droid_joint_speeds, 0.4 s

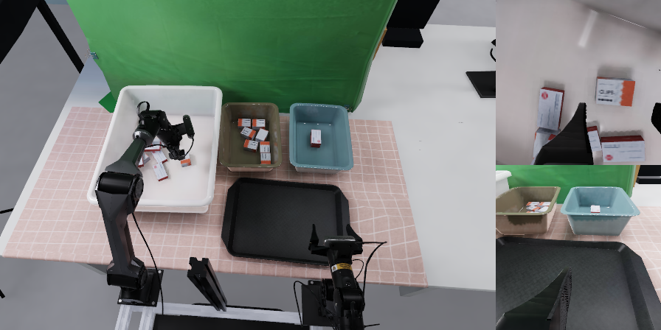R joints 1 -2 1 4 22 -4, 172 -286 139, 95 5 -31, 6 -100 1, 100. L joints -5 119 -100 -8 64 68, 460 239 95, 18 -14 -97, -92 -38 -11, 69. Camera -142 -46 1029, 51 3 -86, 6 -100 1

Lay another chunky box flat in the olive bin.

[0.00, 0.00, 0.00, 0.00, 0.00, 0.00, 0.00, -0.03, 0.31, -0.10, 0.02, 0.01, 0.01, 0.30]
